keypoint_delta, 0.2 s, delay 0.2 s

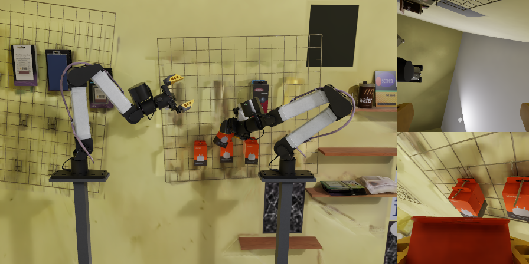R 129 334 1550, -59 36 72, 80 39 46, 55. L -48 150 1495, 89 -40 21, -44 -87 23, 93. Camera 667, 0 21 98, 100 -1 0

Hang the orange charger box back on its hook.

R482543505558559530561530494 L500500500499496501502504499
